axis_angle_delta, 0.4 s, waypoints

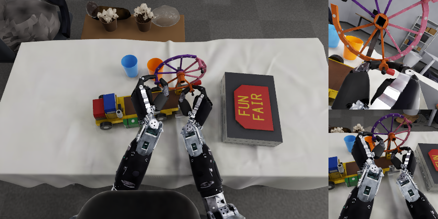R 499 -119 109, 99 16 0, 15 -89 44, 9, tips 27 27 141, 16 58 139, 2 26 75, -14 30 76, -32 34 79. L 483 -9 197, 91 -41 8, 36 87 34, 13, tips -16 30 139, -5 67 135, 6 33 70, 22 35 69, 39 39 69. Camera 112 -23 772, 42 0 -91, -1 -100 0

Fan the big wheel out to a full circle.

right position: -0.1 0.7 -0.5; rotation: 0.95 0.30 -0.01 3.6; gripper: 0.0; thumb: 0.0 0.0 0.0; index: 0.0 -0.1 0.0; middle: 0.0 0.0 0.0
left position: 0.0 0.0 0.0; rotation: 0.90 -0.43 -0.09 0.2; gripper: 0.0; thumb: 0.0 -0.1 0.0; index: 0.0 0.0 0.0
